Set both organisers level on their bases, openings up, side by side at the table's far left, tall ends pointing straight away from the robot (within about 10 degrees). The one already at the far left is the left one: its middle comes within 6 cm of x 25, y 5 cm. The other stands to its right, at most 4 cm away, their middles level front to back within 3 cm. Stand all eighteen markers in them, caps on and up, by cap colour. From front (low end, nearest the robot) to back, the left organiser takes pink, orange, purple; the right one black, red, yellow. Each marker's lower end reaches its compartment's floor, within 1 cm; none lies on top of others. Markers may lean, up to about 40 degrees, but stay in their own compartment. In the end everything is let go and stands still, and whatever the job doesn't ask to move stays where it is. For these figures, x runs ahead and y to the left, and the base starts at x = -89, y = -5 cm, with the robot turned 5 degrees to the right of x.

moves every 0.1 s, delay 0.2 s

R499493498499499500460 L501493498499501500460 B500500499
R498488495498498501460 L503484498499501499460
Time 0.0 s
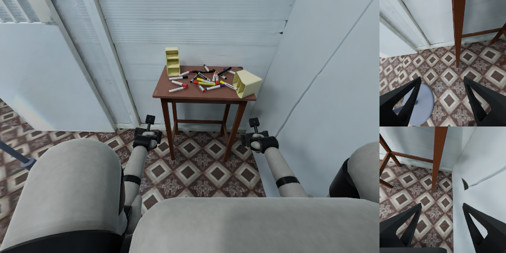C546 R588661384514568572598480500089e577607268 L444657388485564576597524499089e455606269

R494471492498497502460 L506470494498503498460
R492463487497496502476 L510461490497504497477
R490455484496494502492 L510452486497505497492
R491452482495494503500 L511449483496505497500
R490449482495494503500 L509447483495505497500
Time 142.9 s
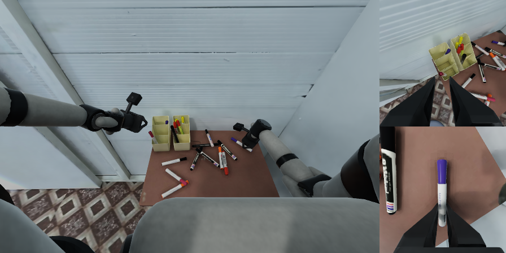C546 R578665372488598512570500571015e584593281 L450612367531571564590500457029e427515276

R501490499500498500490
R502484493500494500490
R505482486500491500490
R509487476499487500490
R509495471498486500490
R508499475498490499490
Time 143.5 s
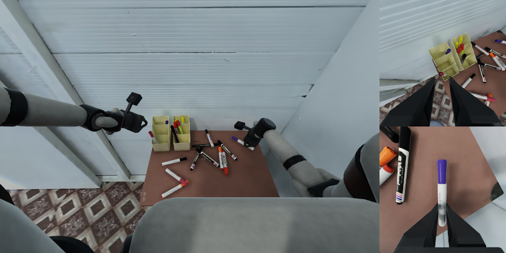C546 R579658366486598512560499580015e590592276 L450612367531571564590500457029e427515276

R505502480499492500490
R502502484500491500490
R503503486500492500490
R503502488499494500490
R502499493500497500490
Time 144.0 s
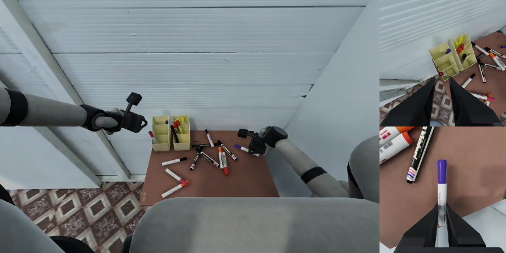C546 R581661357485599508547500588015e597592268 L450612367531571564590500457029e427515276

R500500497500497500490
R499502497500496500490
R500504496500496500490
R502505495
R502505496
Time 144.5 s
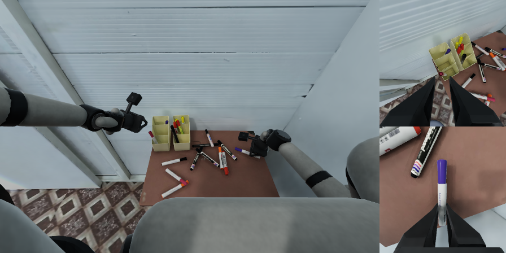C546 R581662356484598508542499591015e598592266 L450612367531571564590500457029e427515276

R502503499
hold
hold
hold
R500498501
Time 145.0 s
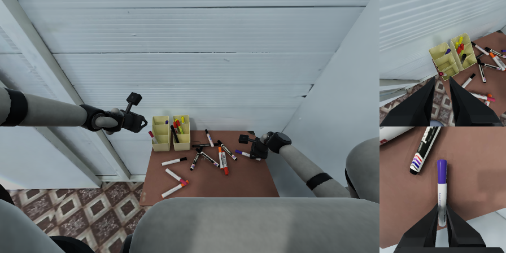C546 R582664355485599507542500591015e599592265 L450612367531571564590500457029e427516276

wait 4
R500499500500500500514 L495500500
R500499500500500500511 L489501500500499500500
R500494500500499500508 L475504499500496500500
R501490499 L466506497500496499500
R499483500499500498500 L460508495500495500500
R498478500497501495500 L461508495500495500500
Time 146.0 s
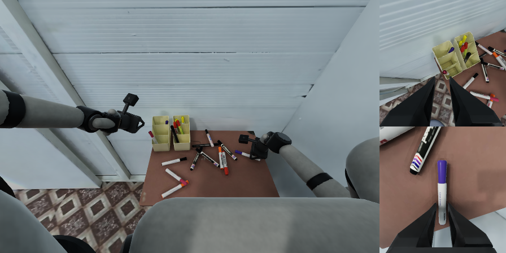C546 R582663355485599508541499591025e599591266 L442614367529571565592500460029e426517275

R499483501498500496500 L479504497
R491481507497499493500 L487502498
R485480507494500488500 L490501499501499500500
R474479515494500486500 L492500500
R473481519495501487500e480473549 L496499500
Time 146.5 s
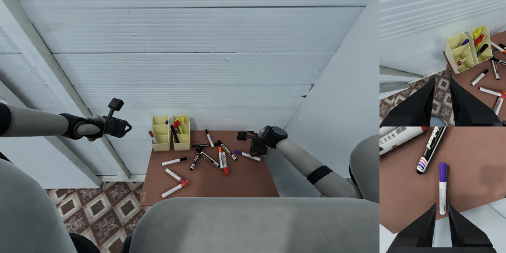C546 R578655356501600499541500591025e598585274 L431617365525571566594500465029e424518274

R477485516496501490500e482473541 L497497501
R482487516497501491500 L498497501
R485492514497502491500 L498497501
R484496509497501492500 L498497501
R483496507497500494500e477481524 L499497501
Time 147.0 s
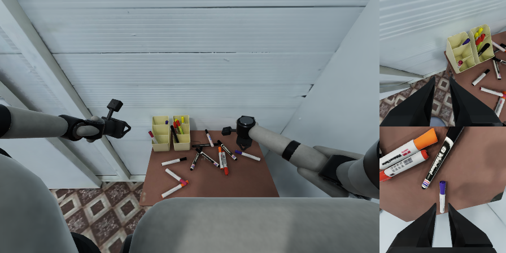C546 R569651362519598492542499591025e589577290 L430617365525571566594500465029e424519274

R489499506497501495500e480480521 L500498501
R495497509500501494500
R495498507500501495500 L500498501
R493502503499500496500
R496504501498500497500
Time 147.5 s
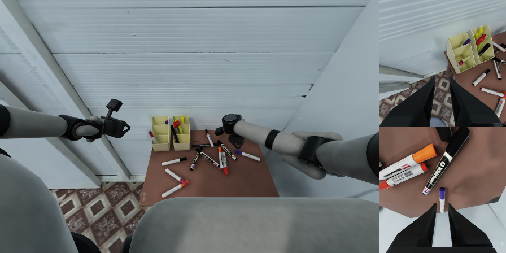C546 R563653363529595487541500591025e579572299 L430617365524571566594500465029e424519274

R499503501499500497500e489491508
Re493489507
R499497503
R499496504
R500497501
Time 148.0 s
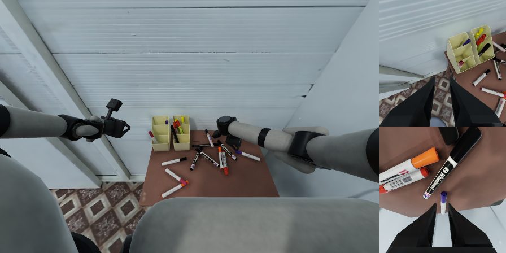C546 R563655363532594486541500591025e574571301 L430617365525571566594500465029e424519274

R501498500
R500498501
R500498501
R501498501
R500498500
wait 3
R503508499
R506517498
R507522495
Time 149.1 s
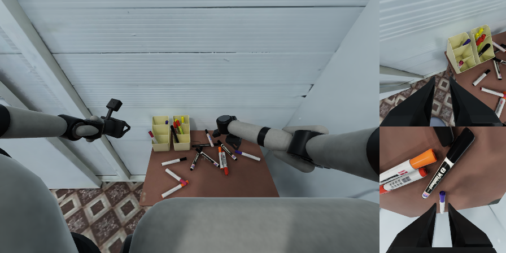C546 R563655364532594487542498591025e574571301 L430617365525571566594500465029e424519274

R505524491
R501516495
R500509497
R499504499500499501475
R499502499500499501475
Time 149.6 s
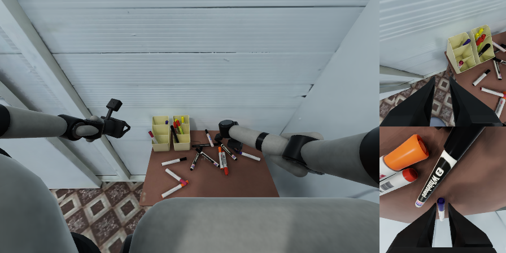C546 R566663363532594486542499591025e572574300 L430617365525571566594500465029e424519274

R499502498499499500487
R498502498499499500487
R498502498499499500487
R498496498500499501490
R498490498
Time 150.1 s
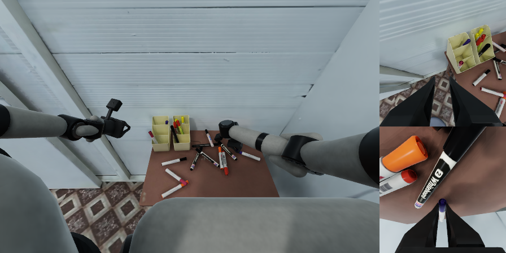C546 R566663363532594487542499591014e574574300 L430617365525571566594500465029e424519274

R494479501503501505490
R495471502505503507490
R488465507507504510490
R481465509509505513490e522491494
R470466511509505515490
